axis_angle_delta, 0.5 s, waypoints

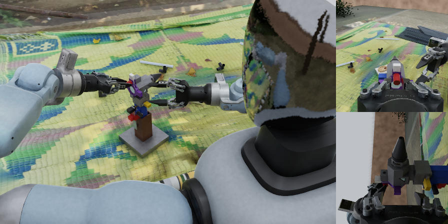R 533 65 258, 36 93 -1, 1 -2 -100, 65. L 563 135 293, 37 -81 -46, -91 -42 1, 22. Camera -243 272 883, 71 -24 -66, -32 -95 0

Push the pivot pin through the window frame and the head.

right position: -1.3 -0.9 2.0; rotation: -0.84 -0.54 -0.12 15.6; gripper: 8.8
left position: -0.6 1.4 0.3; rotation: 0.71 -0.43 0.55 0.2; gripper: 2.2
